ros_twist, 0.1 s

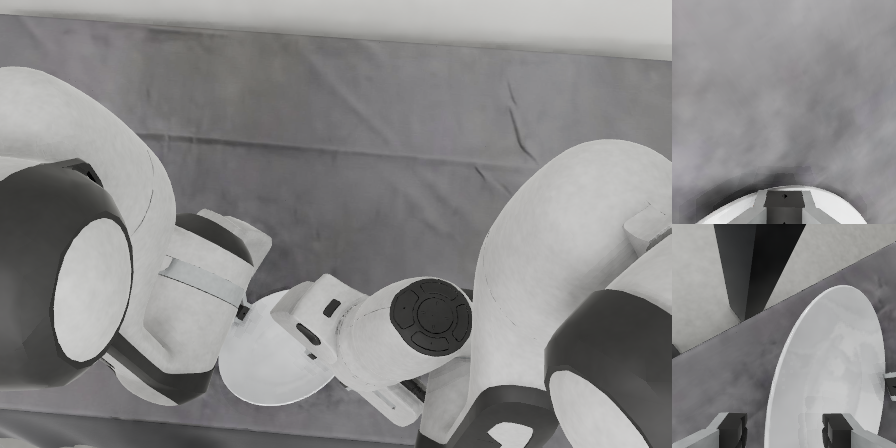R 258 40 69, 7 31 -95, 60 75 29, 42. L 343 161 20, -1 -40 -91, 81 -54 23, 0. Camera 60 38 951, 40 0 -92, -1 -100 0

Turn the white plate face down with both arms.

right_twist: {linear: {x: 0.000, y: 0.000, z: 0.000}, angular: {x: 0.00, y: 0.00, z: 0.00}}
right_gripper: {position: 0.033}
left_twist: {linear: {x: -0.002, y: 0.004, z: -0.002}, angular: {x: 0.00, y: 0.00, z: 0.00}}
left_gripper: {position: 0.000}
